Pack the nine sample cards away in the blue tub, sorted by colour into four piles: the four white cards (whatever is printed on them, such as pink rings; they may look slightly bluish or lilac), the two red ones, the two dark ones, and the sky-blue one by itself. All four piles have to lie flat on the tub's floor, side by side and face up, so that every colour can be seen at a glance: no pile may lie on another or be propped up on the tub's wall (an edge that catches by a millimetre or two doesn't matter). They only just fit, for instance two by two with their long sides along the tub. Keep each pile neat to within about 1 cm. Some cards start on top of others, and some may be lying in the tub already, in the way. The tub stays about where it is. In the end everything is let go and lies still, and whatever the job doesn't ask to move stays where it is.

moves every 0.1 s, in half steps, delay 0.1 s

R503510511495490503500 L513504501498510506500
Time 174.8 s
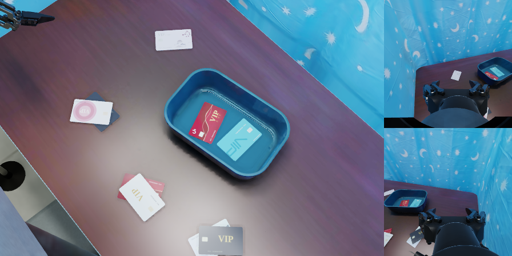C567 R543654254548558566581498442090e438588146 L436654378575558532539500408089e324611291

R508518524488480508500 L526510501495518512500
R518524543481466510500 L547516504494532522500
R523528555477458511500 L561524503493544529500e470416760
R526528561474454509500e729456492 L570524509496548531500e497350805
R528528562472452505500e735432516 L563538505498550538500
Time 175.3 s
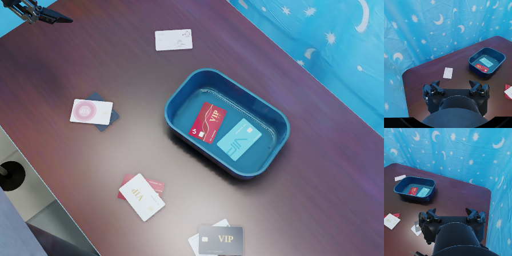C567 R545661261526571565593500463090e466588143 L448657378570571509514500401089e323601328

R520538558468450503500 L563538505504550538500
R518540558468452503500 L563534510505550537500
R521536561469454502500 L562532512508550536500e740252676
R521536561469452499500 L559538521515550540500e769300616
R520538558467452495500 L572538513518554537495e761376561
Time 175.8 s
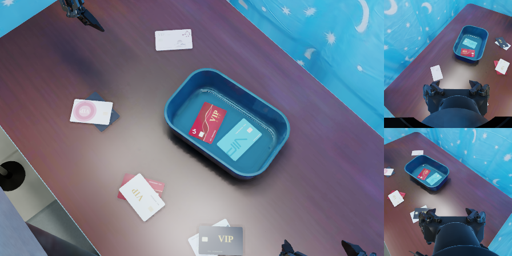C567 R550671275499587549600500502090e516572158 L465664378542589486469499405089e358554384

R519538560468452493500 L573534506517552532495
R515540559470452492495 L566532497517552523495
R516542557470454489495 L567528485515554516500
R511536547474462490500 L559526467510556509500e635488475
R508530539481468491500 L557524454504558504500e613498472
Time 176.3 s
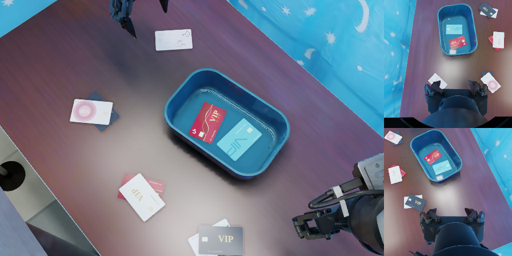C567 R555680288491597522592499540086e544556193 L483672375513598486426500432084e411537390

R504518520490482496500e519472575 L548524446503558503500
R499506507496494499500e507472541 L548524443501558501500
R504498498 L547522438500560500494
R503496503 L547522440500558500494
L547522438500558500493
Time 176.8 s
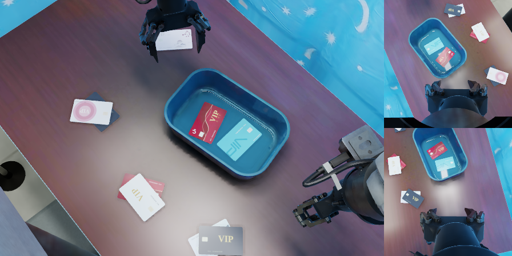C567 R555683291492599515587500550085e548551208 L495678360503598483402500482080e436539382

Re500480516 L550522438500560500500e561538474
Re498476520 L550526438500560500500e554550478
R504498498 L551530436499556499500
L541556448499544499500
L531582466500532500500e537590485
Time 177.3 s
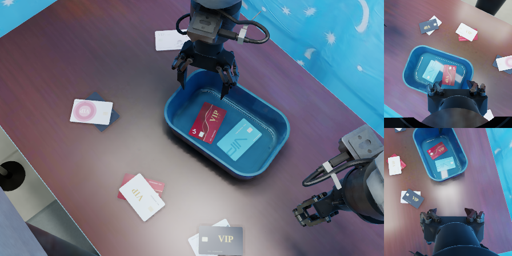C567 R555683291492599515587500550085e548549210 L508685344494598484406500535075e452549374

Re498478520 L512580487501516501500e512594505
Re499474523 L505562491
L504528501
L503508503e495514506
L503500503e495508506
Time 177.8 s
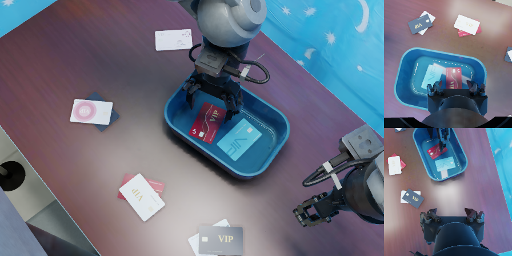C567 R555683291492599515587500550085e548546212 L510699341492598485411499545075e457564372

hold
hold
hold
hold
hold
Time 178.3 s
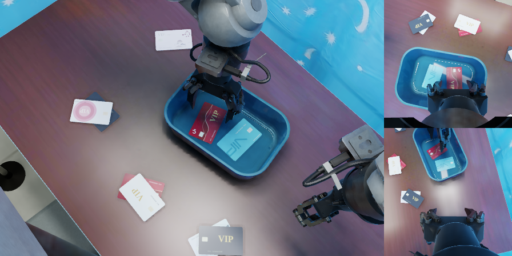C567 R555683291492599515587500550085e548546212 L510699341492598485411500545075e456565373

hold
L500506500
L499510499
L497512497500498500500e485526514
L499510499e483530517
L498510496
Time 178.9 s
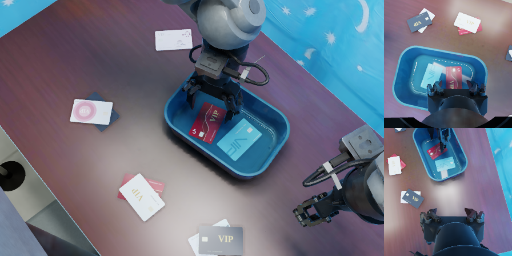C567 R555683291492599515587500550085e548546212 L510701341492599485410499544075e455567374

L501510496
L499512499499498499500
L499512499e491522508
L497512500e489524506
L501508496
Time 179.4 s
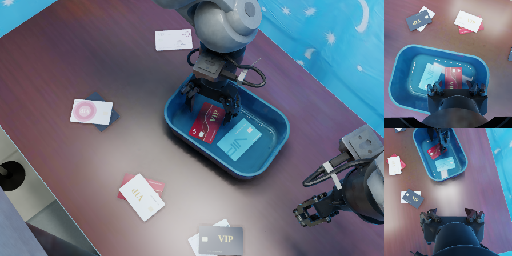C567 R555683291492599515587500550085e548546212 L509704341493598484410500543075e453572375

L501508499
L501510501
L500514497
L500510497
L499510499
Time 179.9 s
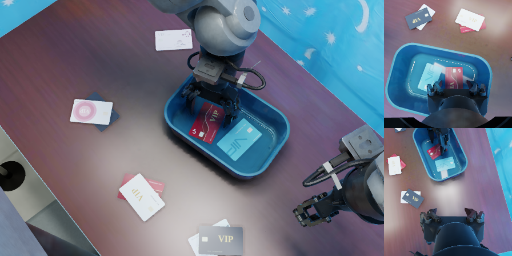C567 R555683291492599515587500550085e548546212 L509706341493598484410500543075e453575375

L500510500e496516502
L500510497e496518502
L501510496
L501508499
L500500500
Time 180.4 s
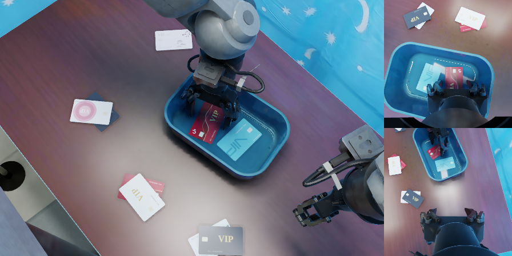C567 R555683291492599515587500550085e548546212 L509708340493598484410500543076e452577375

hold
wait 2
L500500500500500500469
L500502500500500500469
L503502497500500500478
L501504496499500499493
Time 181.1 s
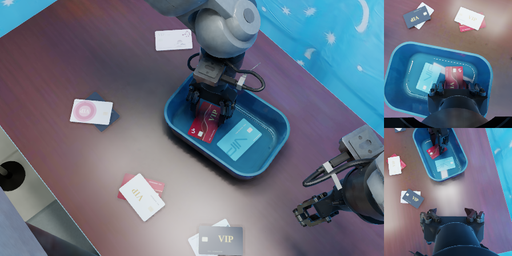C567 R555683291492599515587500550085e548546212 L509708341492598484410500543053e452577376

L501506496499500499493
L498506496500500500493
L500480497
L500456497
L501410499
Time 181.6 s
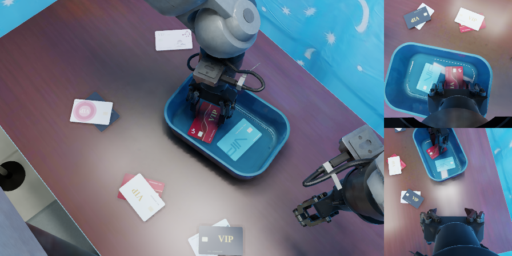C567 R555683291492599515587500550085e548546212 L509706341492598485410500543053e451575376

L501376499
L491394516499482499490
L476428533499464499490e432466544
L451470555500448500490e412492551
L447488560499438499490
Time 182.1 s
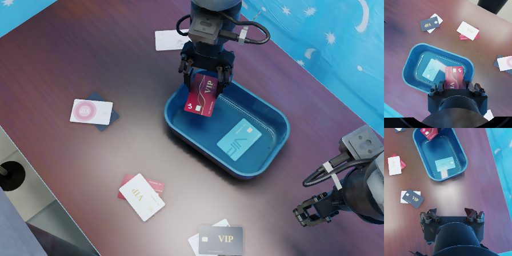C567 R555683291492599515587500550085e548546212 L506684347496599484403500524053e440562384

L443496567497432500490
L445496568497432500490
L445496568499432501490
L446496567499432501490
L449498564499434499490
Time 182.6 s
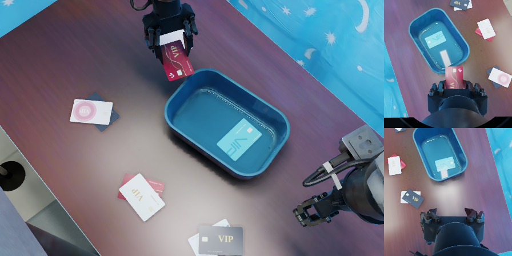C567 R555683291492599515587500550085e548546212 L491683367507599484408500461053e415563394

L449498564499436499490
L469498532497466500490
L495498503499492499490e494492500
L504498493e508490499
hold
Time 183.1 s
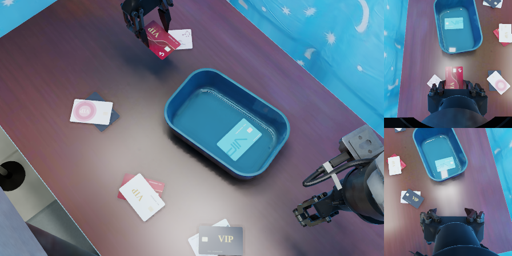C567 R555683291492599515587500550085e548546212 L483683377512598487427500432053e400565396

hold
L503498497
hold
R492502512500512500500
R483502522500522500500
R463504542500536500500
R451506555499550501500e508512539
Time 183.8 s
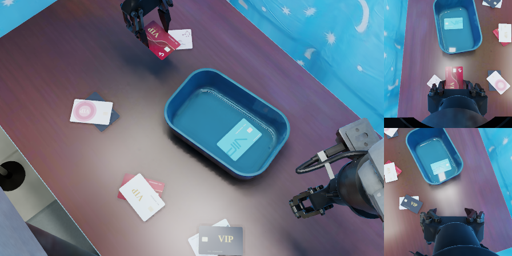C567 R554683295495599516593499538085e548547214 L483683377512598487427500432053e401564396

R436506566500556503494e509510559
R439506569499558501494
R435508570499558501494
R432510571499558501500e500508596
R431510572500558503500e492496611
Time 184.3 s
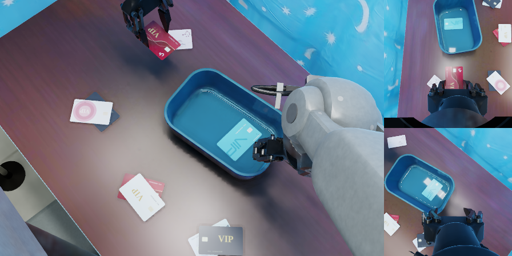C567 R542684312504599517598499481079e550552227 L483683377512598487427500432053e401564396

R438508570497556500500
R443510570499554499495
R442514569500552500495
R455548548500534503500
R469578532500518503500e496600534
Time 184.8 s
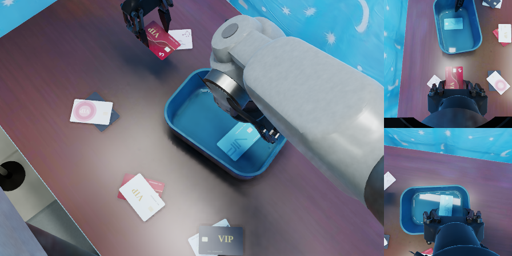C567 R529686329512598513575500434074e548556250 L483683377512598487427500432053e401564396

R483580507499510501500e502602507
R483568498
R496538496
R500514500
hold
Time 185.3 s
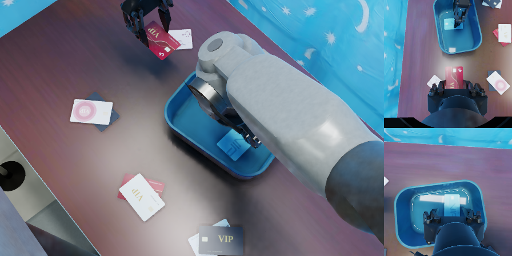C567 R526700331512599512571500429073e547571255 L483683377512598487427500432053e401564396

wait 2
R500506500
R501512501
R503514500500502500500
R501510499e502536486
R501510499e502540483
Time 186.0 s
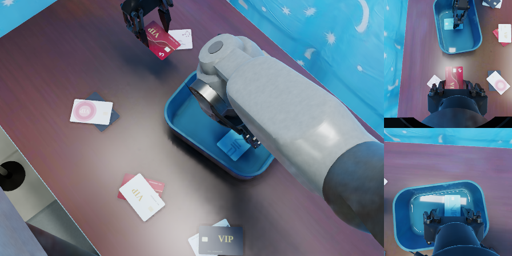C567 R527702331512598512571500429073e547573255 L483683377512598487427500432053e401564396

R497516497499504501500
R501516496
R501514499
R501514501e499530489
R501514501e498534487
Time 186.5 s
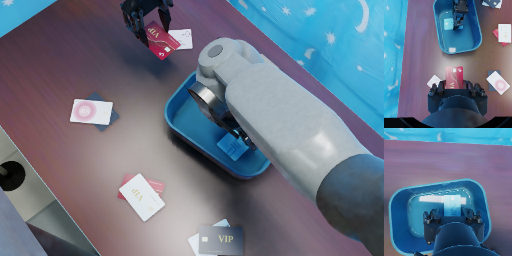C567 R527705331513599512570499429073e547579253 L483683377512598487427500432053e401564396

R498516496
R501516493
R503510497
R501510499
R501510499e498520493
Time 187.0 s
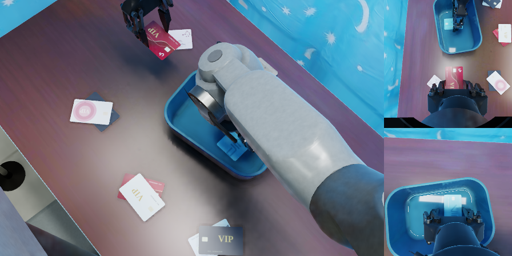C567 R527708331512599512570500428073e546584252 L483683377512598487427500432053e401564396

R500512497e498522490
R498512496
R503512497
R503512497
R500500500
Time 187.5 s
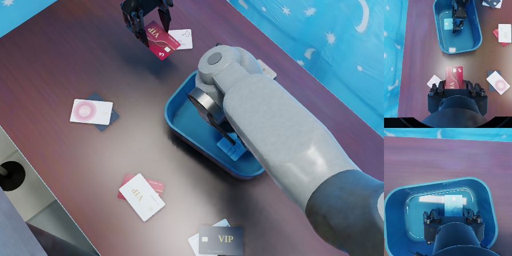C567 R527710332513598512570500428074e546586252 L483683377512598487427500432053e401564396

R500500500
hold
hold
R499502499500500500472
R499502499500500500472
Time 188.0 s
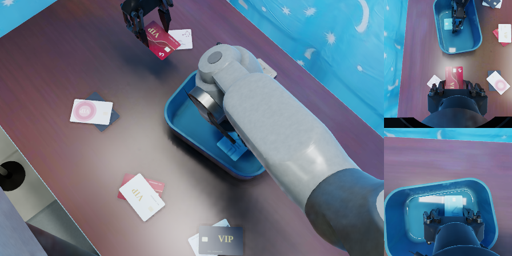C567 R527710332513598512570499428070e546586252 L483683377512598487427500432053e401564396

R497502497500500500480
R501500496500500500493
R502500494500500500493
R501500496500500500493
R501482496500494500490
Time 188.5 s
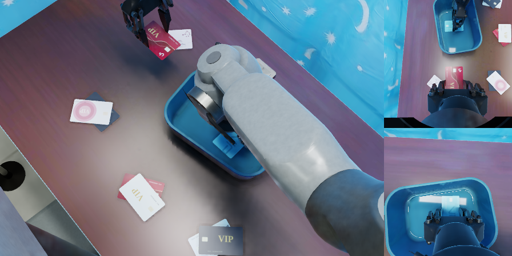C567 R526709332513598512570500429053e546586251 L483683377512598487427500432053e401564396

R501466496500488500490
R505468494501462501490
R507480493503436503490
R510490482501424501504
R509492481501420501500
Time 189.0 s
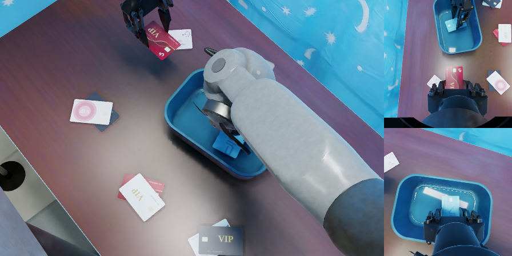C567 R524705331505599516591502459053e548579248 L483683377512598487427500432053e401564396

R507494480500420503490e504432504
R510494480499418501490e499420526
R517490483499416499504
R512490487499416499500
R511492488499420499490e474432565
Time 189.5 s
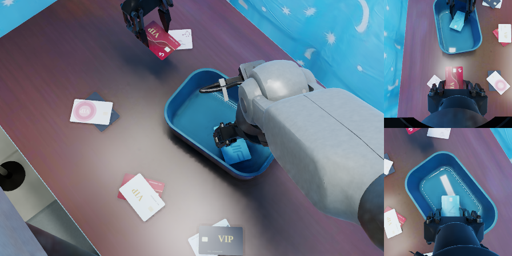C567 R523704327488598515593507536053e548565250 L483683377512598487427500432053e401564396

R508494488497422500490e470440570
R514494491497440497504
R511496497498460496500
R504498498499480499490
R503496503
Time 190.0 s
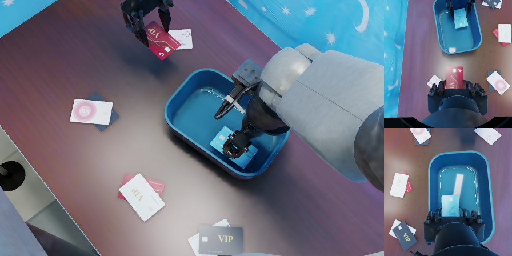C567 R523703324481598505562508578053e544556262 L483683377512598487427500432053e401564396

R506498502501500499504
R504498501
R503498500500500500490
R504498501
R504498501500500500504
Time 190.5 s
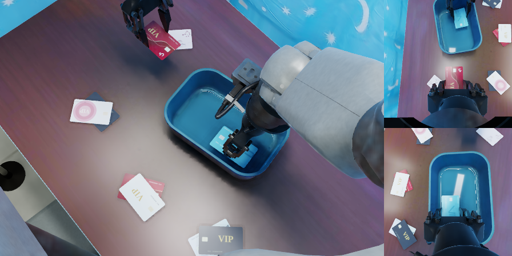C567 R523703324481598504561508579053e543556262 L483683377512598487427500432053e401564396

hold
R500500500500500500490
hold
R500504497500500500504
R502508494
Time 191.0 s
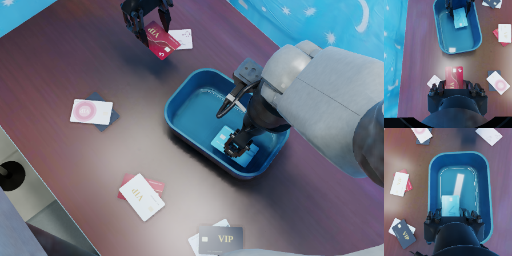C567 R524703325481598504561508579053e543556262 L483683377512598487427500432053e401564396

R501512490501502499490
R499516489 Le515480498
R495516488497500500504 Le518474497
R497514495 L499500504
R497516497500500500490e506524490
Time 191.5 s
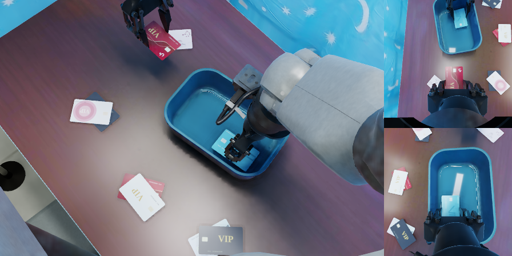C567 R524705323482598505562507578053e544557262 L483683376512598487427500432053e403561396

R496518496e508526488
R493514493499502501504 Le518474497
R497510497 Le522470496
R497504500500500500490 L499498504
R497502500
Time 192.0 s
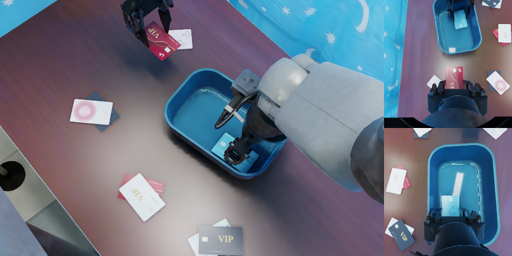C567 R524708323483598505562507578053e545560261 L483683376512598487427500432053e404559396

R497502500500500500514
R497502500500500500506
hold
hold
hold
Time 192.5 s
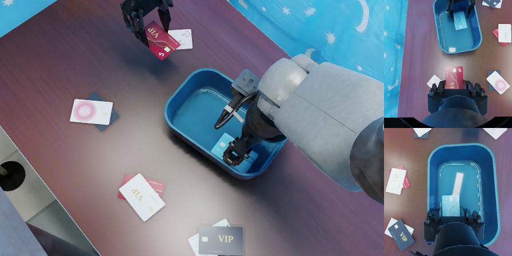C567 R524708323483598505562507578059e545560261 L483683377512598487427500432053e405558395

hold
hold
R500480500 L516502485
R500458500 L529502470503498500490
R503418503 L552506447504494498490
R504388504 L567508428503492497490
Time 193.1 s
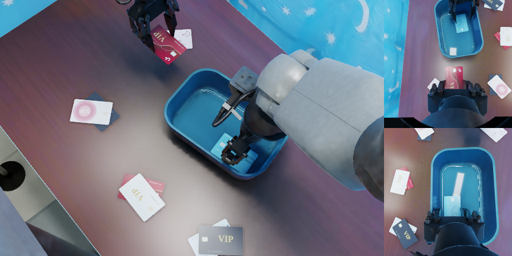C567 R523703322482598504561508579058e545556259 L488683373513599489428502430053e410558395

R503398484503492500500 L573508418503492497490e588502479
R500420460504482498500 L573508421503492497490e602486470
R492462413504466498508 L570508431505492497490
R486490383505456497508 L571508435505490497490
R482516366504454498512 L555508447504494498490e585482455
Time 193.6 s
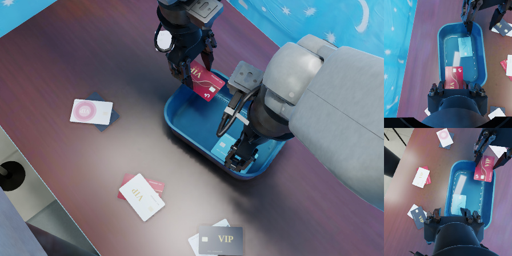C567 R521685311483599504544504590062e545541248 L507685352517598492435506424053e431559389

R478526368506454500508e511492427 L540506466506496500490e563484462
R483554386503462500508e515520449 L519502493
R482576406501470501505 L506500500
R485568433501480501500 L500500506e519470482
R487550448499488501500 L500500506e526460477
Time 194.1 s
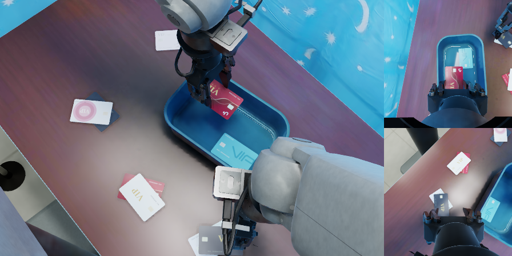C567 R518697284485599502509499600075e547542237 L513686344518598495437507423053e443556382

R494526476499494501500 L502498510
R497510489 L499500504
hold
hold
hold
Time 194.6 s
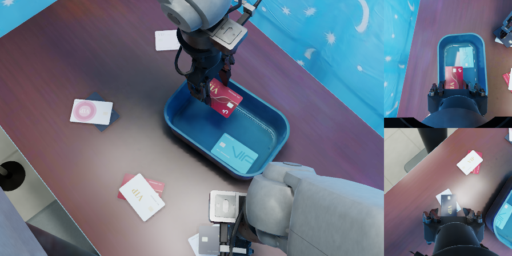C567 R516702280484599501505500600076e548545237 L513686345518598496437508423053e446553380

hold
hold
hold
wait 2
R501504499 L500514500
R501506499 L497528500
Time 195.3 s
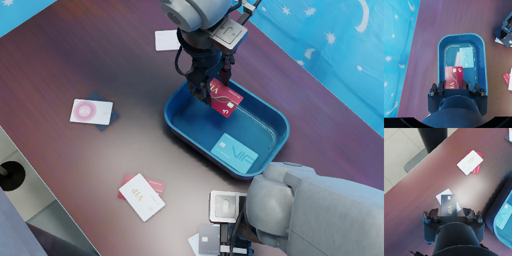C567 R516702280484599501505500600076e548546237 L514686345518598496437508423053e447552379

R503512497 L495546503e525512484
R504516496 L495556509e527518481
R502518494 L497560513500498500490
R502518494 L497562513
R501518496 L498552506
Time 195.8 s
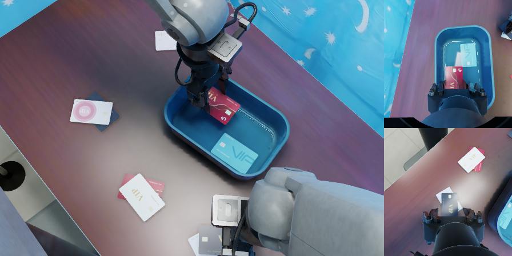C567 R517705279484599501505500600076e549548238 L513698346518598495437508422053e451558377

R501518496 L499540501
R500516497 L501528501
R499512499 L502522504
R499510499 L502512504
R499510501 L499508501
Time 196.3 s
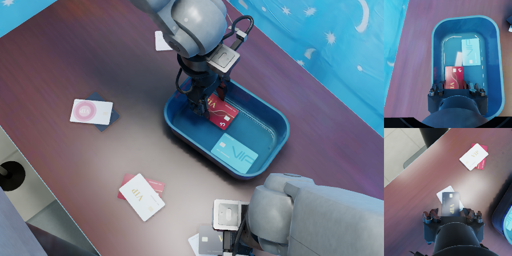C567 R518709278484599501505500600076e549551239 L513706347518598495438508422053e452564376

R499508501 L500504500
R499504501
R499502501501500501470 L500502500499500501514
R500500503501500501470 L499502499499500501506
R500500500500500500479
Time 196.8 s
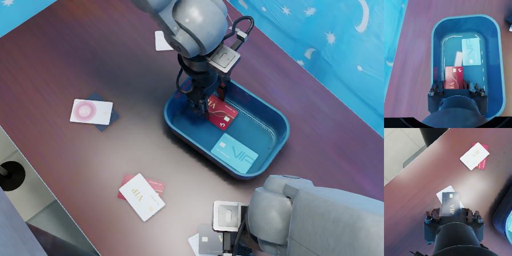C567 R517710278483599501505499600060e549552239 L513707347518598495438507422057e453565376

R500500500500500500493
R500500500500500500493
R500500500500500500493
hold
R500474500 L500476500
R500450500 L500454500
R512414535503510500490 L501414501
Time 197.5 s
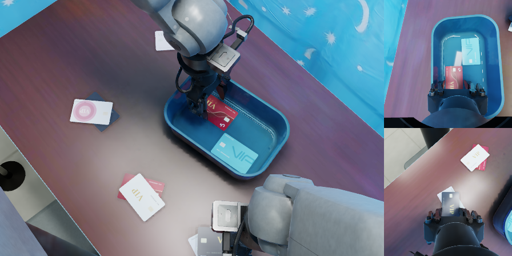C567 R517708278483599501504500600053e549550238 L513704347518598495438507422059e452562376

R521390564503520500490 L499386499
R536398607508528497490 L473402497499494499500e465410509
R545420631510534495490e494480495 L442432496499486499500e458424511
R547458640508538497490e502516525 L389476498499478504508
R544488652508542497490 L365498495496472504508
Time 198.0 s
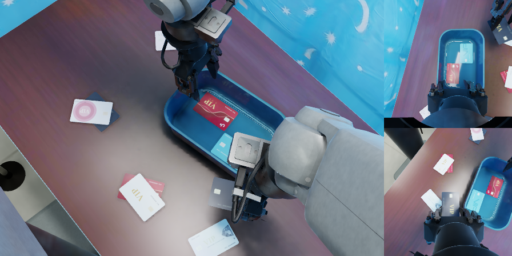C567 R524687299485599508529497596053e547540235 L506684348519598496445508417059e443545380

R540506642504540498490 L348514491493470505512
R535508641506538500490 L351514490493470505508e432484525
R528506607505528497490 L358532489493470505510e447496520
R516506576503518497490 L364548497495472503506
R504504538500508500490 L366560494495472503508
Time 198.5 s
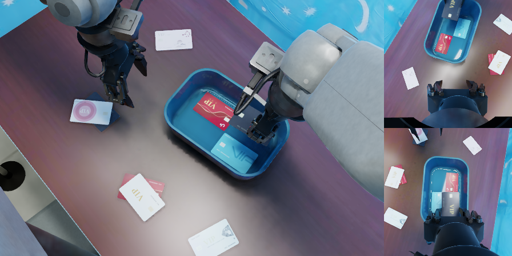C567 R534686330491598516558492581053e547548249 L471689349518598498470503405075e425544388

R500500516 L375562493495472503506
L406546491495480503506
L432532496497486503500
L471514496499494501500
L487506497e486510504
